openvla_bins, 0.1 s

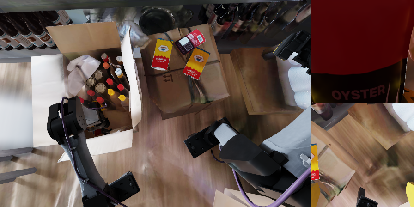R 385 -110 416, 27 -17 95, 81 57 -13, 93. L -272 134 975, 9 25 96, -19 -95 26, 66. Camera 1026, -1 -23 -97

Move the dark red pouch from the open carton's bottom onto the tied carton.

128 128 128 128 128 128 255 129 125 121 128 128 128 168
